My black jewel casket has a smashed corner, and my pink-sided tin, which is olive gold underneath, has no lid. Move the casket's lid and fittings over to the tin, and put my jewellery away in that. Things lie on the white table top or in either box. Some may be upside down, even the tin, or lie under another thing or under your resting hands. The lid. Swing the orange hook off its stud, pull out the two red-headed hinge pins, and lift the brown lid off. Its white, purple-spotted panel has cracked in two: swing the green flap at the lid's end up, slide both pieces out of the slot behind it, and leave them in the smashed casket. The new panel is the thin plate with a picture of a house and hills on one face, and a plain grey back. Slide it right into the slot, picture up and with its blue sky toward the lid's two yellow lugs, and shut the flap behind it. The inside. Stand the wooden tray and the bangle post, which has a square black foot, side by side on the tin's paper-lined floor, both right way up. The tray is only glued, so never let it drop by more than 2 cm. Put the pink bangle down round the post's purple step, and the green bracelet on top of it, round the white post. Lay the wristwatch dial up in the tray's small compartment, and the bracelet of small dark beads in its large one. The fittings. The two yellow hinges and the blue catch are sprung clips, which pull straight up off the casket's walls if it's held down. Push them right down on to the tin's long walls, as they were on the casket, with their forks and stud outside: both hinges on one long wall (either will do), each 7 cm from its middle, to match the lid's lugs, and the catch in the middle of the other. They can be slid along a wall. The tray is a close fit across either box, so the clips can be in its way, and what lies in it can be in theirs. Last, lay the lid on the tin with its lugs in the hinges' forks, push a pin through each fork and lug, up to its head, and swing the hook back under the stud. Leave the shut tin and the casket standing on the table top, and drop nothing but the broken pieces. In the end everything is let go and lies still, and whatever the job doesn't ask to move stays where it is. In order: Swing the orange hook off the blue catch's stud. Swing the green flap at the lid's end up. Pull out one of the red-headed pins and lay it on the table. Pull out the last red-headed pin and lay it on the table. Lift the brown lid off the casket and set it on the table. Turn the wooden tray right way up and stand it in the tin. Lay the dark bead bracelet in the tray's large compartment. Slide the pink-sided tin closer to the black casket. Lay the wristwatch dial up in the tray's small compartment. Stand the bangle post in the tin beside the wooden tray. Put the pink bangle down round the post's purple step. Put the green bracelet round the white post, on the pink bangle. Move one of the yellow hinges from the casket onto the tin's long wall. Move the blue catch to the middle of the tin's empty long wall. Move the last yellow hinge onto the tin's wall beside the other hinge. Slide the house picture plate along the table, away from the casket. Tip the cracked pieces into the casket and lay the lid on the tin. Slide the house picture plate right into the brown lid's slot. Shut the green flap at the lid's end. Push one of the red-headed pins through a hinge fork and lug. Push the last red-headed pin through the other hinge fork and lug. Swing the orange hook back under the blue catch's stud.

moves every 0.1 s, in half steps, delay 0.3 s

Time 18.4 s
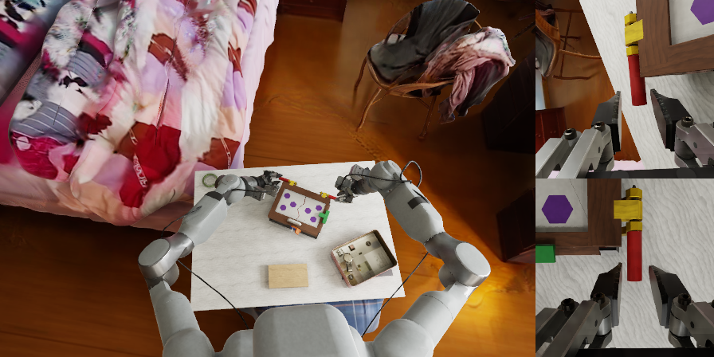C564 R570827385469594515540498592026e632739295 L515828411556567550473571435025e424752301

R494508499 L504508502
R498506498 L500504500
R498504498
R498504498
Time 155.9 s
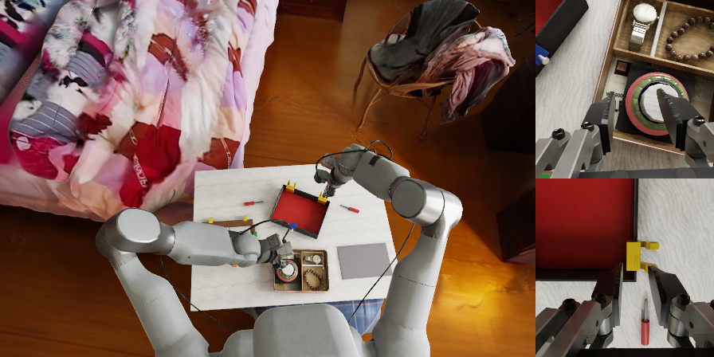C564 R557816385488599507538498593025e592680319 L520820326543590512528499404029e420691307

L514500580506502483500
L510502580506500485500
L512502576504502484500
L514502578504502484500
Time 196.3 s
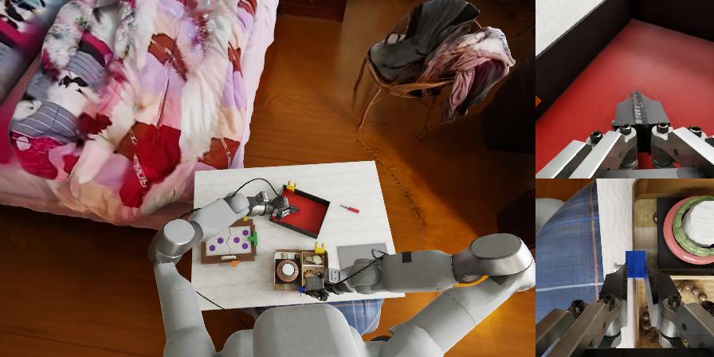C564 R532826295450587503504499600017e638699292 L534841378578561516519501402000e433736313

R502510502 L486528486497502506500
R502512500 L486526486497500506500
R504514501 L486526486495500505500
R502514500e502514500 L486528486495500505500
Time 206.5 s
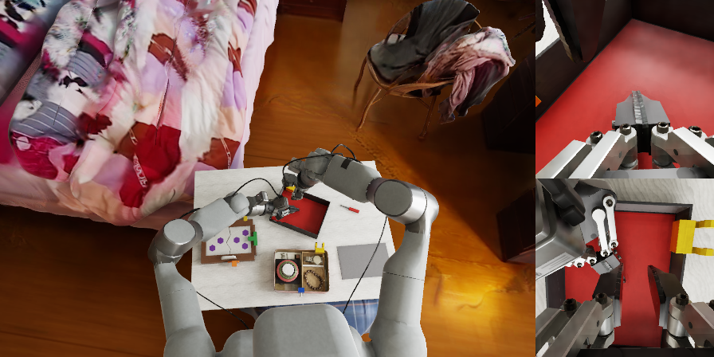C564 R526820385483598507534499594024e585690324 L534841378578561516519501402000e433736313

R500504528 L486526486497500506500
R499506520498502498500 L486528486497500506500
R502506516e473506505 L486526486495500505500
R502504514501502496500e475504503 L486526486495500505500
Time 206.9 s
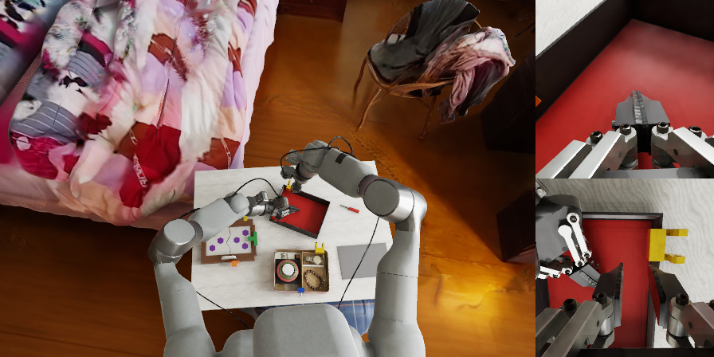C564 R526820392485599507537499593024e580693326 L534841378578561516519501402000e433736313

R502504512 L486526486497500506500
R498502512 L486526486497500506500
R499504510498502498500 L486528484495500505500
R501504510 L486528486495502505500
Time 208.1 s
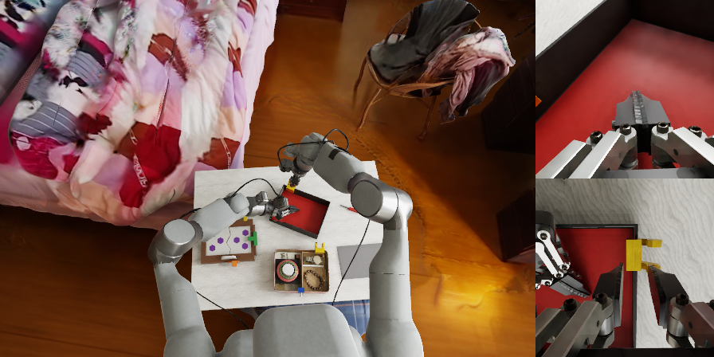C564 R526820398487599507539499592024e574696327 L534841379578561516519501402000e433736313

R501504496 L486526486497500506500
R501504496 L486526486497500506500
R501504496 L486526484497502506500
R500504498 L486526484495502505500
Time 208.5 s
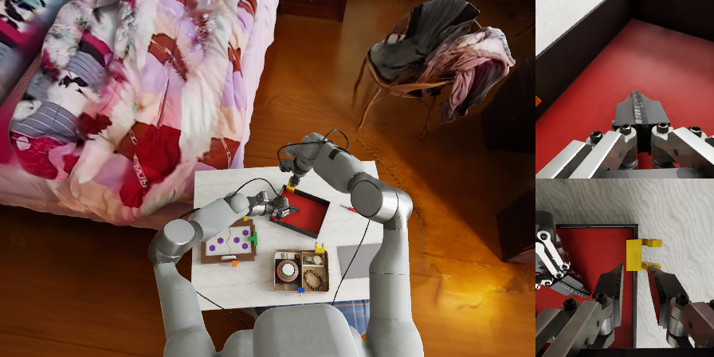C564 R526820398487599507539499592024e573696327 L534841379578561516519501402000e433736313

L484526486495500505500
L486528486495500505500
L486528486497500506500
L486526486497500506500
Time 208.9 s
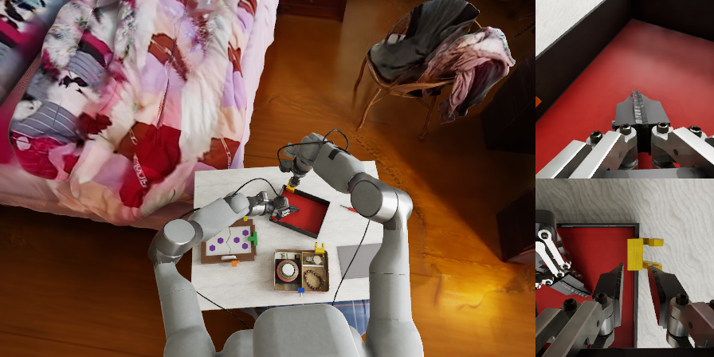C564 R526820397488599506539499592024e573696327 L534841379578561516519501402000e433736313

L486526484497500506500
L486526484495500505500
L484526486495500505500
L484526486495500505500
R500516502 L486526486495500505500
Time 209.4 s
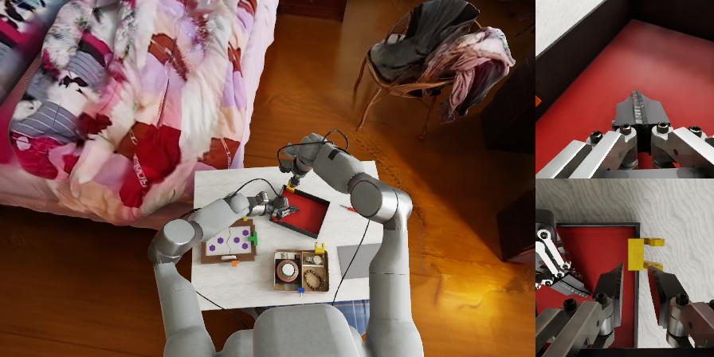C564 R526821397488599506539499592024e573697327 L534841379578561516519501402000e433736313

R498530504 L486528486495500505500
R498526502 L486528486497502506500
R498520504 L484526486497500506500
R499516506 L484526486495500505500
R498518502 L486526484495500505500
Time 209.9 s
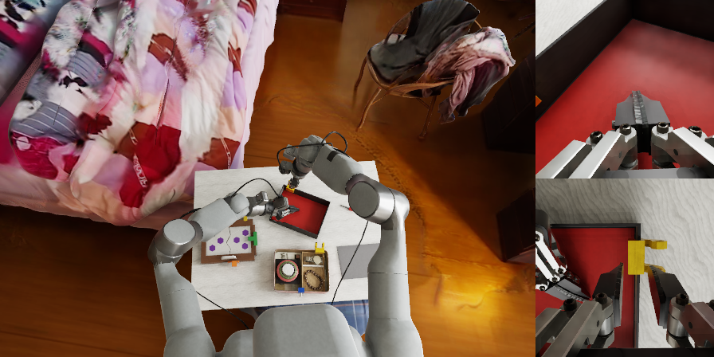C564 R525824397488599506539499592024e572699328 L534841379578561516519501402000e433736313

R500512502 L486528486495500507500
R499510504 L484528486495500507500
R499510504 L484526486497500506500
R498512502 L486526486497500506500
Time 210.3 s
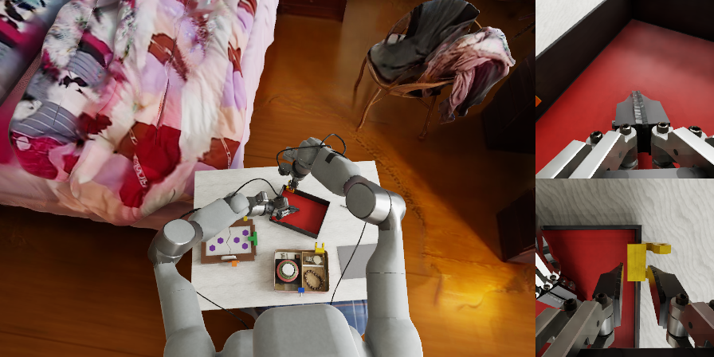C564 R525828397488599506539499592024e571702328 L534841379578561516519501402000e433736313

R498512502 L486526484495500505500
R498512502 L486526486495500505500
R500506500 L486528486495500505500
L486526486495502505500
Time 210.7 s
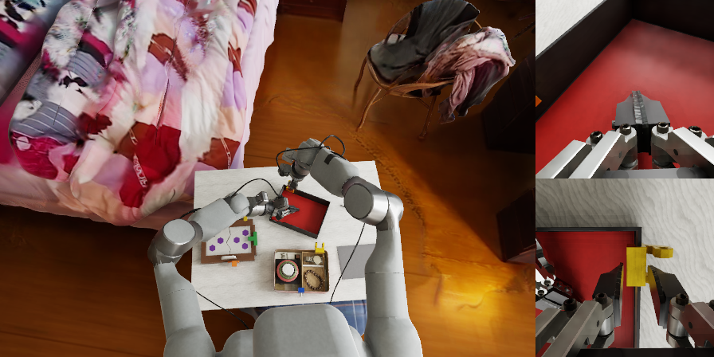C564 R525830398488599506539499592024e571704328 L534841379578561516519501402000e433736313

L486526486497500506500
L486526486497500506500
L486526484497500506500
L484526486495500505500
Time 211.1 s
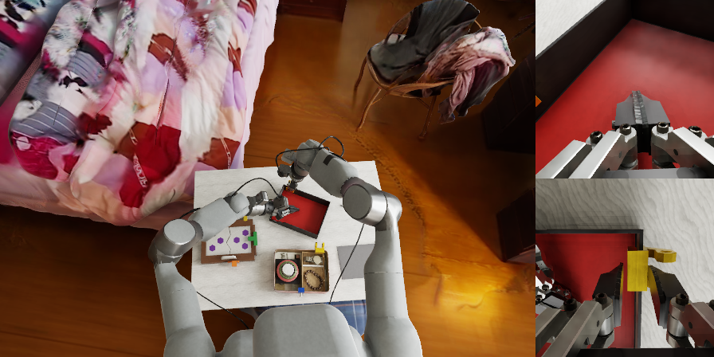C564 R524831398488599506539499592024e570705328 L534841379578561515519501402000e433736313

L484528486495502505500
L486528486495502505500
L486526486497500506500
L486526486497500506500
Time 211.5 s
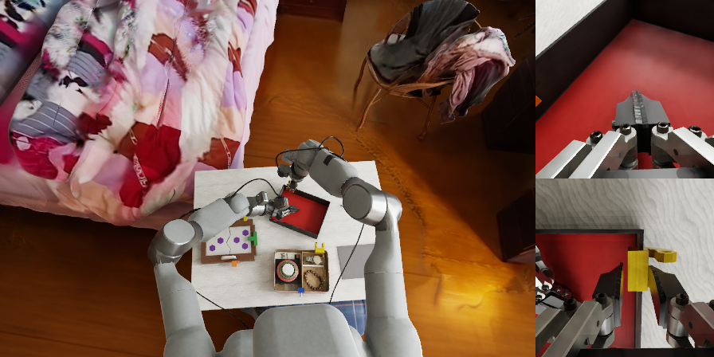C564 R524831398488599506539499592024e570705328 L534841379578561516519501402000e433736313

L486526484497500506500
L486526486497500506500
L486526486495500507500
L486526484495500507500
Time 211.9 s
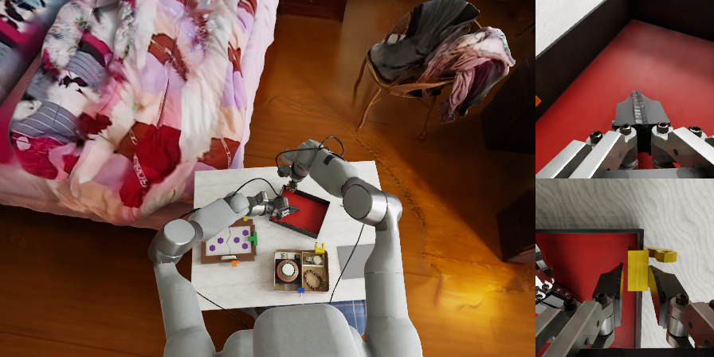C564 R524831398488599506539499592024e570705328 L534841379578561516519501402000e433736313

L484526486497500506500
L484526486497500506500
R502500502500500498476 L486528484495502505500
R502500502500500498477 L486528486495502505500
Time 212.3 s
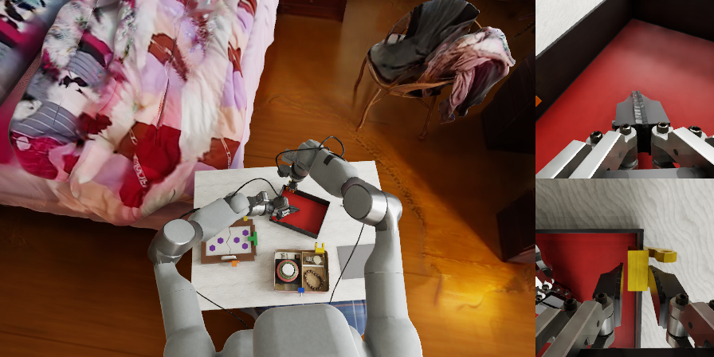C564 R524831398488599506539499592024e570705328 L534841379578561516519501402000e433736313

R498500500500500500484 L486526486495500505500
R498500500500500500484 L486526486497500506500
R498500500500500500484 L486526486497500506500
L486526484497500506500
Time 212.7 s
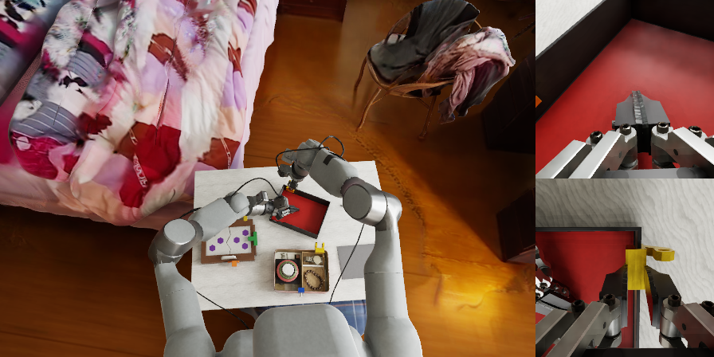C564 R525831398488599506539499592017e570705328 L534841379578561515518501402000e433736313

L486526484495500505500
L484528486495500505500
L486528486495500505500
L486526486497500506500
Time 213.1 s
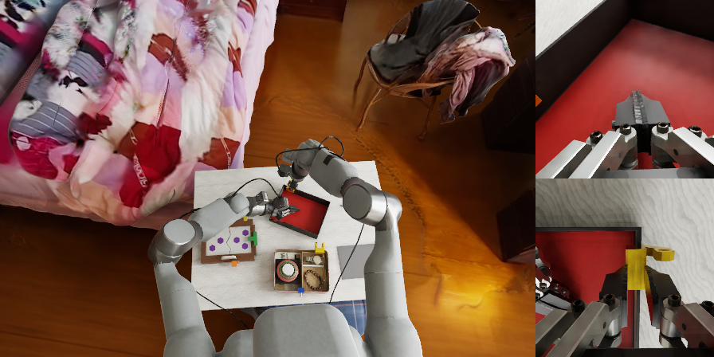C564 R525831398488599506539499592017e570705328 L534841379578561516519501402000e433736313

L486526484497500506500
L486526484495500505500
L484526486495502505500
L486526486495502505500
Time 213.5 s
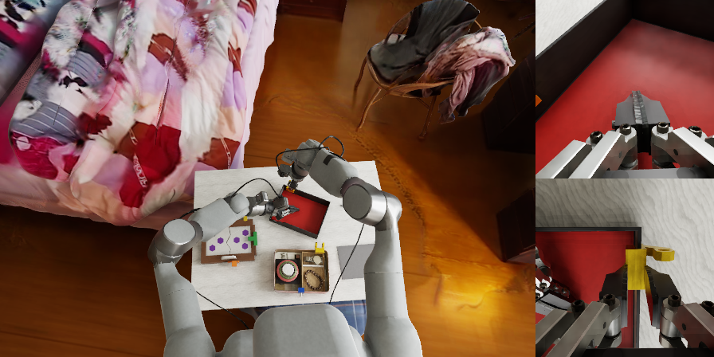C564 R525831398488599506539499592017e570705328 L534841379578561516519501402000e433736313

L486528486497500506500
L486528486497500506500
L486526484497500506500
L486526484495500505500
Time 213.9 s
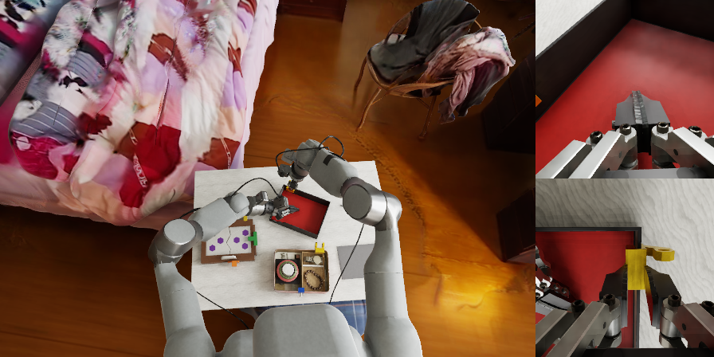C564 R525831398489599506539499592017e570705328 L534841379578561515519501402000e433736313

L486526486495500505500
L486526486495500505500
R498492500 L486528486495500505500
R498482500 L486528486495500505500
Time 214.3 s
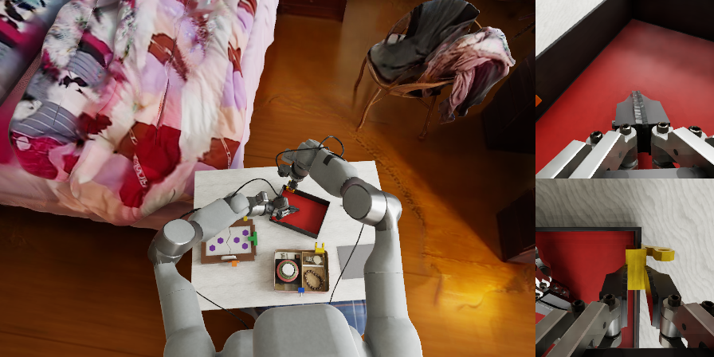C564 R525831398489599506539499592017e570705328 L534841379578561516519501402000e433736313

R498472500 L486526486497500506500
R498468500 L486526484497500506500
R498456500 L486526484497500506500
R496446499 L484528484495500505500
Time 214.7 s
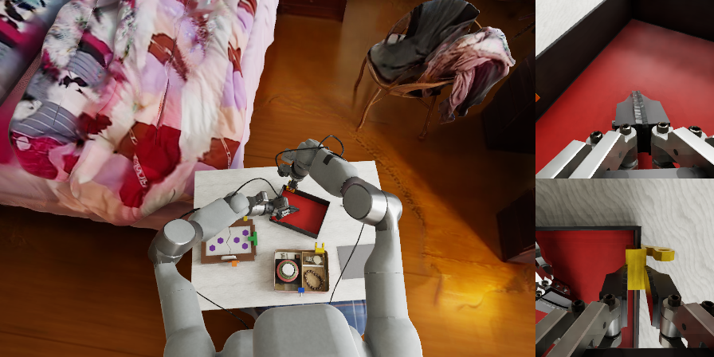C564 R525830398489599506539498592017e570704328 L534841379578561516519501402000e433736313

R496464499 L484528484495502507500
R496488498 L486526484495502507500
R499500494 L486526484495500505500
R499500494 L484526484497500506500
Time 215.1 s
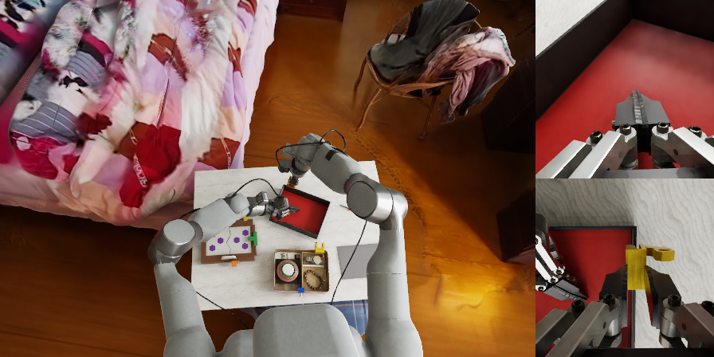C564 R525822399489599507539498592017e571698328 L534841379578561516519501402000e433736313

R499502494 L484526484497500506500
R499500494 L486526484495502505500
R499500496 L484526486495502505500
L484528486495500505500
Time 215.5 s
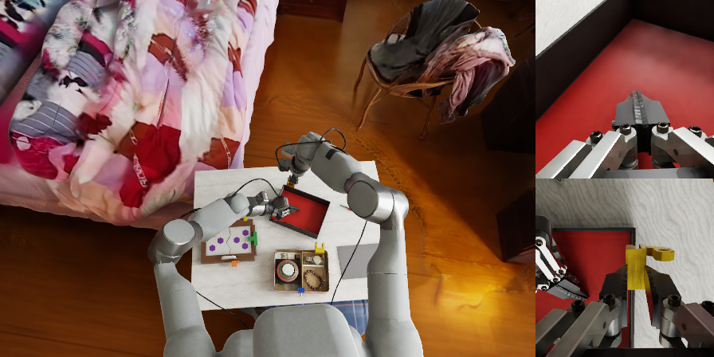C564 R525821399489599507539498592017e572697327 L534841379578561516519501402000e433736313

L486528484497500506500
R499500496 L486526484497500506500
R499500496 L486526484495500505500
L484526484495502505500
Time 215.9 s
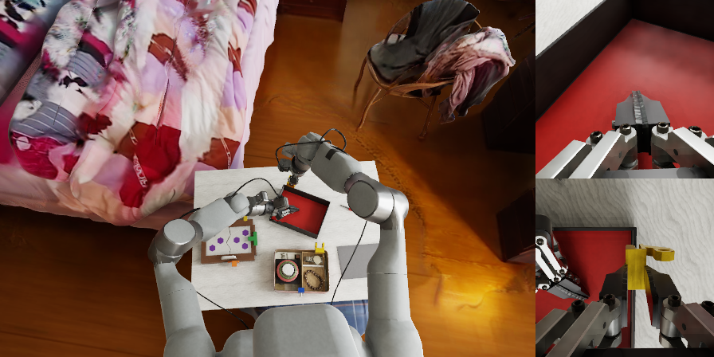C564 R525821399489599507539498592017e572697327 L534841379578561516519501402000e433736313

L486526484495502505500
L486528486495500505500
L486528486497500506500
L486526484497500506500
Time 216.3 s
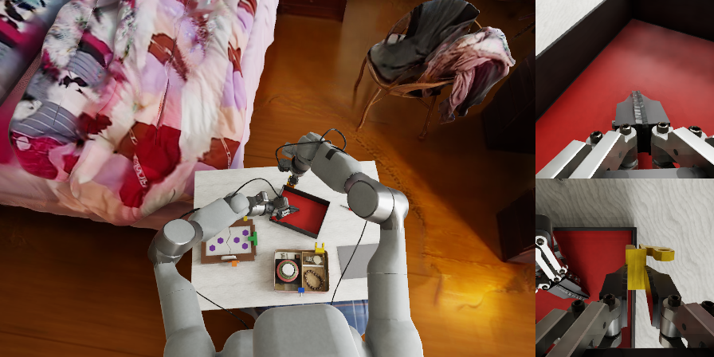C564 R525821398489599507539498592017e572697327 L534841379578561516519501402000e433736313

L486526484497500506500
L486526484495500505500
L486526486495500505500
L486526484495502505500
